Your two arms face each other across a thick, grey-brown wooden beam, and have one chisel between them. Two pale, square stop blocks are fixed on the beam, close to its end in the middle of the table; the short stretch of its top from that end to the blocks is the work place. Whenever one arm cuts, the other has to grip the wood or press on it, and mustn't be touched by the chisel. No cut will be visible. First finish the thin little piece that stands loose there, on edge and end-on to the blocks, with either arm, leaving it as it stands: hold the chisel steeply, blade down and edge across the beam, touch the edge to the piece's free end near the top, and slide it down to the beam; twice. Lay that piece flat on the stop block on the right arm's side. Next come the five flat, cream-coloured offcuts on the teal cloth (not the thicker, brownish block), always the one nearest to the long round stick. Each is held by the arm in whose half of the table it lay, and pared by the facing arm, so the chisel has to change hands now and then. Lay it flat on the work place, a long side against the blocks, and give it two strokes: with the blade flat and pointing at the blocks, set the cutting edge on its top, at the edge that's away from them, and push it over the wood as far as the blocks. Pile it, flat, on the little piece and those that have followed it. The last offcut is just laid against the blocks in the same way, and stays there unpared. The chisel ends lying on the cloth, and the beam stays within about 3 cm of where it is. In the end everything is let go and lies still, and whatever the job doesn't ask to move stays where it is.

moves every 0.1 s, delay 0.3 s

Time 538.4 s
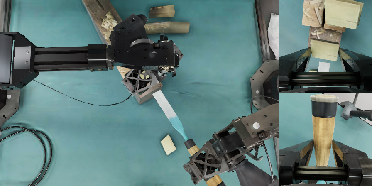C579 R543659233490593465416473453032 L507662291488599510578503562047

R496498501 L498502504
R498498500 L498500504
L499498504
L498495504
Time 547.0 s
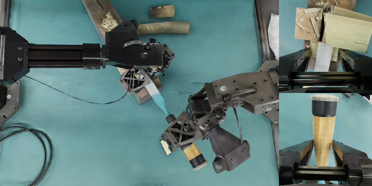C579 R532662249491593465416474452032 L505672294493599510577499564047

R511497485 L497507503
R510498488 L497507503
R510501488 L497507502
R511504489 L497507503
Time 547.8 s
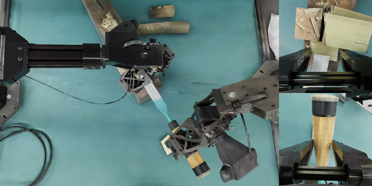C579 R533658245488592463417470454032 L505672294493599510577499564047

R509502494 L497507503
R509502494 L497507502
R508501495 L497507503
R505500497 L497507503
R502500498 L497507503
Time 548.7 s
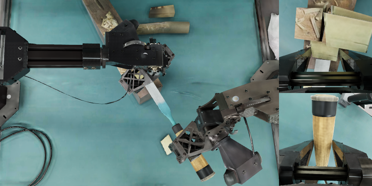C579 R535659243489592462416471454032 L505672294493599510577499564047

R500506499 L497507503
R500509499 L497507503
R500510499 L497507503
R500508500 L497507503
R499506501 L497507503
R498505503 L497507503
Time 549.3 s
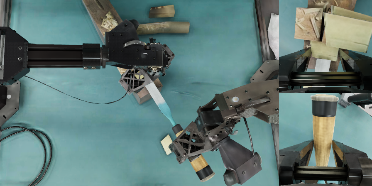C579 R536660243489592462416471455032 L505672294493599510577499564047

R496505506 L497507503
R495506508 L497507502
R493506510 L497507503
R494505509 L496507502
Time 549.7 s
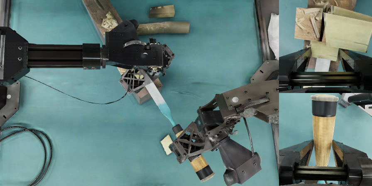C579 R536661242488592462416470454032 L505672294493599510577499564047

R493504509 L497507503
R492504509 L496507503
R493503508 L497506503
R492502508 L497506502
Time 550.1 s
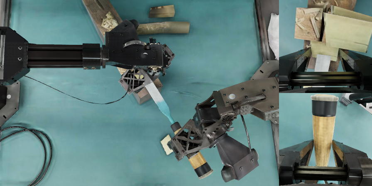C579 R535661244489592462416471454032 L505672294493599510577499564047

R491502509 L497506502
R491501508 L496507503
R491502509 L496507503
R491501509 L497506502
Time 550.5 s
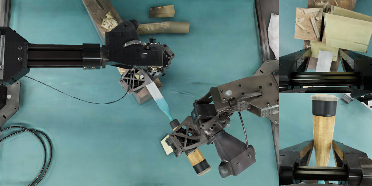C579 R534662246490592462416471454032 L505672294493599510577499564047

R491501508 L497506503
R492501506 L497506503
R493501504 L497506502
R495500502 L497506503
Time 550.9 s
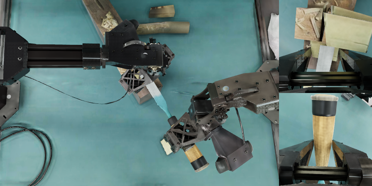C579 R533663248490592462416471454032 L505672294493599510577499564047

R495501502 L497506503
R495501502 L497506502
R496501502 L497506503
R497501502 L497506502
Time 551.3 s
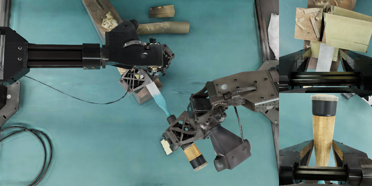C579 R532663249490592462416471454032 L505672294493599510577499564047

R498500502 L497506502
R499500502 L497506502
R499500502 L497506503
L497506503
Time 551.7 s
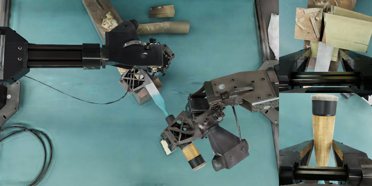C579 R532663249490592462416472454032 L505672294493599510577499564047

L497506503
L497506503
L497506502
L497506503
L497506503
L497506503
L497506503
R505496492 L497506503
R510492483 L497506503
R516489472 L497506503
R522485463 L497506502
R533493464501499499490 L497506503
R540502470503501497490 L497506503
R542509477504503496490 L497506503
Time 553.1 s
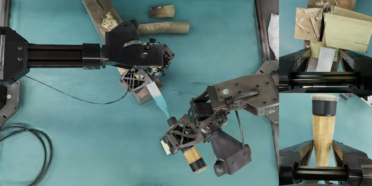C579 R532662247489592463415472455032 L505672294493599510577499564047

R534516496505505497490 L499499499
R526522513507507499490 L501492496
R520525525508509500490 L502487494
R514528526505508500490 L504481494
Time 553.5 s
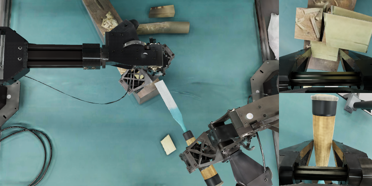C579 R542661238489594466414475457032 L505672294493599510577499564047

R510530526502507500490 L505477494
R507533527501507499490 L505474493
R507523516501505498490 L505482493
R508527510499503497490 L505481493
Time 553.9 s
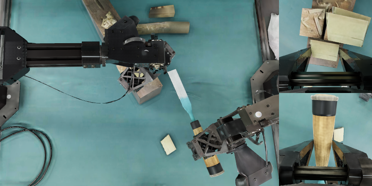C579 R547670246485596475410477464032 L505666294491599510576501565047

R510535508498502496490 L505478492
R511543511497503495490 L505474492
R511531507498503496490 L505483492
R511527502498502496490 L502489500
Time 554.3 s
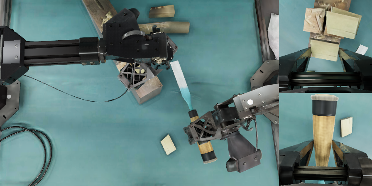C579 R547679253483596476408476469032 L505658294490599510576501565047

R511528498498501496490 L501491509
R511530497499501496490 L499495519499500499490
R510527498500501497490 L497499524
R510520497 L499500517
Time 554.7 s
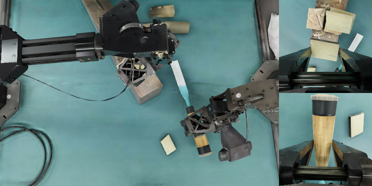C579 R547688257484595474407477471032 L505651294490599510576501565047

R510512496500500497490 L498500510
R511507496500500496490 L499500507500502497490
R511506496500499497490 L499500507500501497490
R511505496500499497490 L500498505
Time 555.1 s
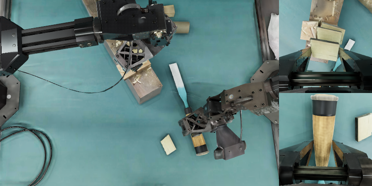C579 R547695257484595474407477473032 L503652303490599509575502566047

R511505496500499497490 L501500501
R510504496 L502502496
R507503497 L502504495
R503501498 L503502495
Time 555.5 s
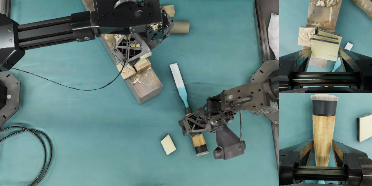C579 R547696257484595474407477473032 L502653307491599509575501566047

R502501499 L503502495
L503503495
L503502495
L502501495
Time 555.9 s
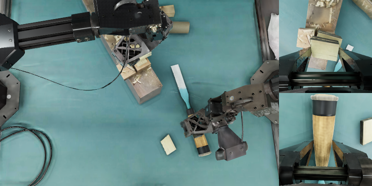C579 R549696256486596474407478472032 L502655307491599509575501566047

L502502495
L503501495
L503501495
L503501495
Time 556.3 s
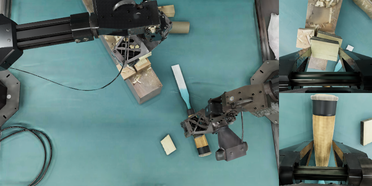C579 R549696256486596474406479472032 L502656307492599510576500566047

L502501495
L502501495
L502501496
L502501496
R500500500500500500532 L501500498500501500516
R499500500500500500532 L500500501500501500516
R500500500500500500526 L500500501500501500514
R499500501500501500507
R499488500 L499494501
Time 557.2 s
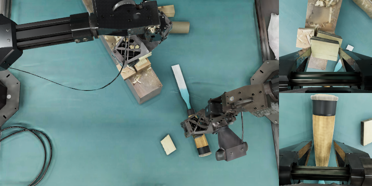C579 R549697256486596474406479472036 L502656307492599510576500565048

R499477500 L499489501
R498469501500504500500 L500477501
R497467502500508499500 L501468501
R495475501500511499500 L492464504500499500500
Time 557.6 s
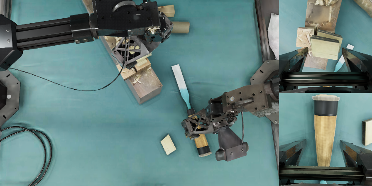C579 R550695256488596474406481473062 L502656306492599510576500565062

R494482501500513499500 L484465507500497501500
R493487500500512499500 L481466509500497501500
R491489499500512500500 L474463513500495499500
R490490498499512500500 L469465514501495499500
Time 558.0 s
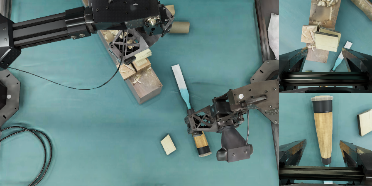C579 R551687257489596476402485484062 L501647306491599509576501565062

R489490498499512501500 L464468514500494500500
R490491498499508501500 L473478510500496500500
R489492497499508501500 L472481509500496500500
R488492496499510501500 L468481509500495500500
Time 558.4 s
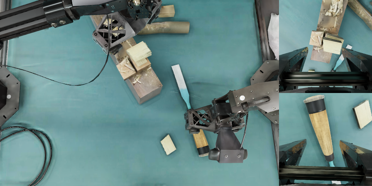C579 R550686257489597478401488501062 L492636309491599509573501569062

R486493496499512501500 L463477510500494500500
R488495497500508501500 L472483509500495500500
R488495496500508500500 L472483507500495500500
R486495495499510500500 L468483506500495500500
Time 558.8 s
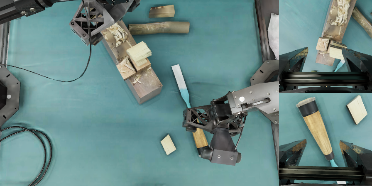C579 R548684257487597479402490514062 L483629311491599508570501572062

R484495494499512500500 L462479506501494500500
R486495496499509501500 L472485506501495500500
R484495494499511501500 L472486505500495501500
R480495493498515501500 L468486504500495501500
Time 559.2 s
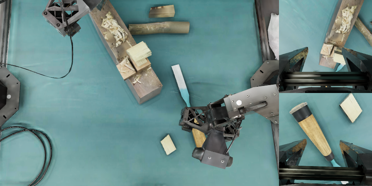C579 R546684255486597480404492527062 L472623313491599508566500575062

R482495493498511501500 L473488505500495501500
R480495492498512501500 L485495504500497501500
R476495490498517501500 L495501503
R473495487498519501500 L498503503
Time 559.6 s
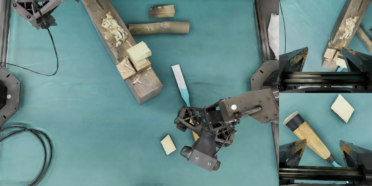C579 R542684254485597481409494542062 L463617314492599508562498578062

R472495486498519501500 L498502503
R473495487498518501500 L498502503
R476495489498516501500 L498502503
R479495490498512501500 L499502502
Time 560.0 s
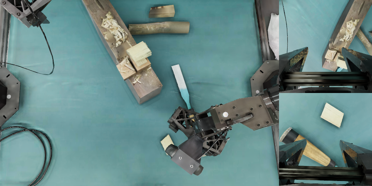C579 R536684251483597483421497561062 L460616314492599508562498579062

R485494493499506502500 L500501502
R488497496499503502500
R490500497499502502500
R490502497499503503500 L501502501
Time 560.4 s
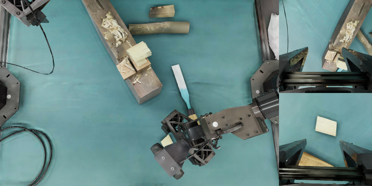C579 R531684247482597484434500575062 L460616314491599508561499579062

R489502497499503503500 L502502500
R490502497500502503500 L501502500
R491501497500502503500
R491498497499501503500
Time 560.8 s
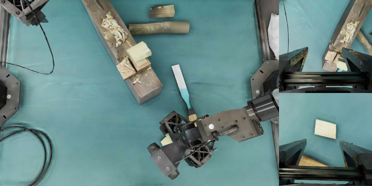C579 R529686247482597485437501578062 L460616314491599508561499579062

R492496497
R492494498
R492494499
R492494499
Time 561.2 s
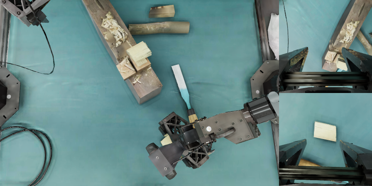C579 R529688246482597485439501579062 L460616314491599508561499579062

R493494499
R494495500
R496496500
R497496500
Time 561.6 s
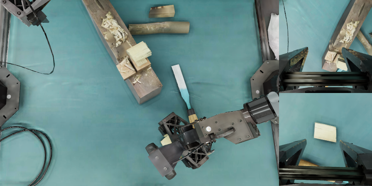C579 R528688246481597485439501579062 L460616314491599508561499579062

R498498501
R499498501
R499498500
hold
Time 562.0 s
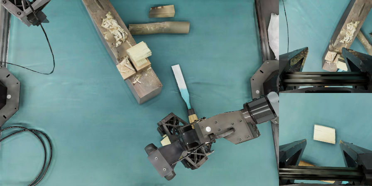C579 R527687245480597484439500579062 L460616314491599508561499579062

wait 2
R498507500
R497515500
R497516500
R500519501
R502519501
R503519502
R505516502502500497500
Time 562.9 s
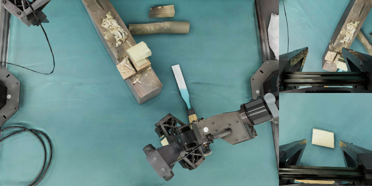C579 R526689245478596484439499579062 L460616314491599508561499579062

R506516503502500497500
R506516503
R506515502
R507516502
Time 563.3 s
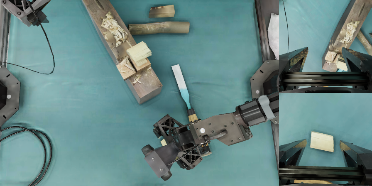C579 R524692245477596484438499579062 L460616314491599508561499579062

R507516502
R507514503
R506511502
R507510502
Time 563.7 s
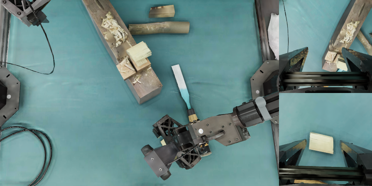C579 R524694245477596484438498579062 L460616314491599508561499579062

R507510502
R507509502
R507509502
R506507501
R503505501
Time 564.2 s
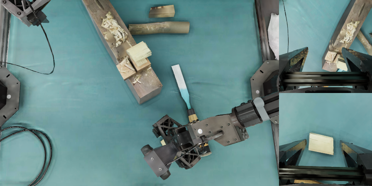C579 R524695245478596484438498579062 L460616314491599508561499579062

R502502500
hold
hold
hold
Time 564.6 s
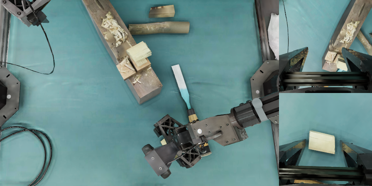C579 R526697245479597485438499579062 L460616314491599508561499579062

R501500499499500500460
R501500499499500500460
R500499499500500500460
R500499499500499500460
R500499499500499500460
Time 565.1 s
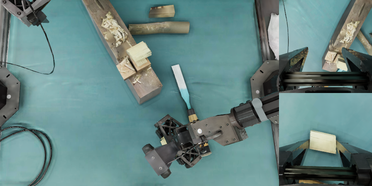C579 R526698245480597485439500579048 L460616314491599508561499579062

R499499499500499501460
R500487499
R500474500500500500490
R495464508500508500490
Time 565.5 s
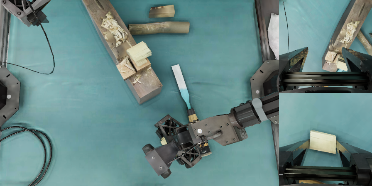C579 R526698245480597485439500579048 L460616314491599508561499579062

R488459516500516500490
R484463522501521500490
R483467526501523500490
R483472526501524500490
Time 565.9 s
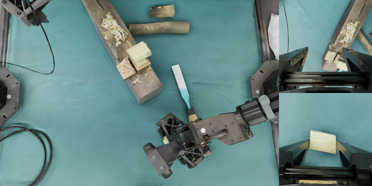C579 R527691247482597487442500582048 L460616314491599508561499579062

R484473525500524501490
R485473524500524501490
R486473524500523501490
R486474524500523502490
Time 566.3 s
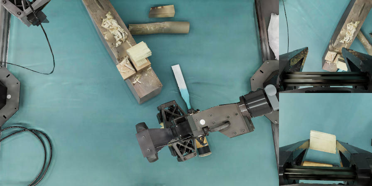C579 R523683255482598494467500594048 L460616314491599508561499579062

R486474523500523502490
R486475524500524502490
R485474524500524502490
R485475524500524503490
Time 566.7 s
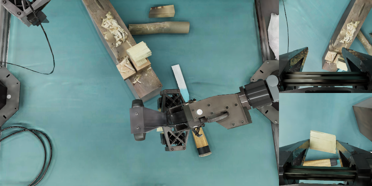C579 R520677262482598500495500600048 L460616314491599508561499579062

R485475525501523503490
R485476526501523503490
R486478527501524503490
R486481530501524503490
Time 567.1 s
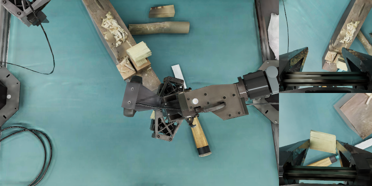C579 R516670269483598505524499597048 L460616314491599508561499579062

R486483532501524503490
R486487532501522503490
R488490529501518502490
R490493525502515502490
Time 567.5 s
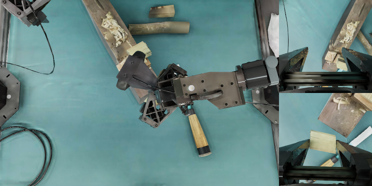C579 R513664278483598511551500586048 L460616314491599508561499579062

R492494519502510502490
R493498515501507502490
R493502512501505501490
R493503511501505501490
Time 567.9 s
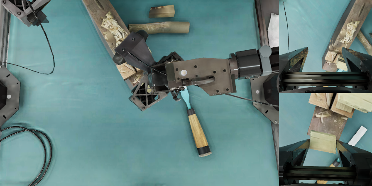C579 R510662286484598515567500574048 L460616314491599508561499579062

R493503510501504502490
R494503510501504502490
R494503511501504502490
R495503511501503501490
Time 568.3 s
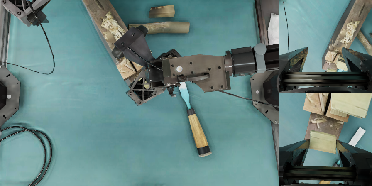C579 R509663289485597516571499571048 L460616314491599508561499579062

R496501508
R497500506
R498499505
R498498505
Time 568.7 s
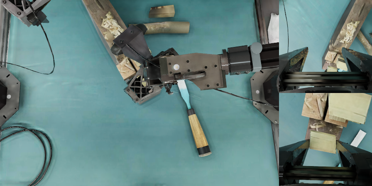C579 R508665291484597517572500569048 L460616314491599508561499579062

R498498505
R498498505
R498498504
R498498503
R498499501
hold
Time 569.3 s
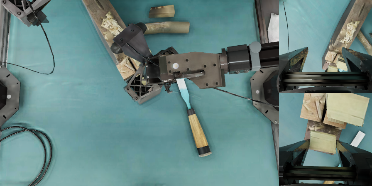C579 R508665291484597517573499569048 L460616314491599508561499579062

hold
hold
hold
hold
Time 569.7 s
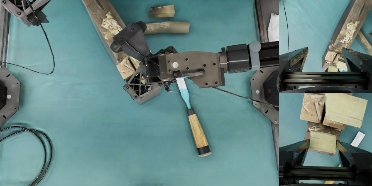C579 R507665292484597518573500568048 L460616314491599508561499579062

R499509501499501500490
R497516502
R498518503499502499490
R502518502
R503516500
R504512500
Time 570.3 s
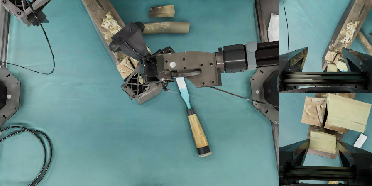C579 R505667293483597517574501568048 L460616314491599508561499579062

R504509501
R504507502
R503506505
R501505506
